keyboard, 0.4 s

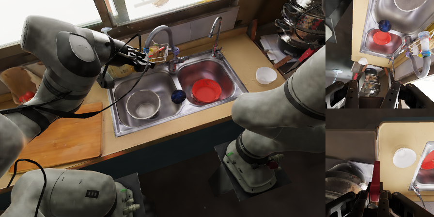R 610 588 620, -14 89 44, -96 0 -28, 18. L -97 448 459, 57 71 42, -60 0 80, 54. Camera 831, -8 86 50, 100 9 0

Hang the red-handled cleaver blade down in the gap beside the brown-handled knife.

R> f9 w2 x18
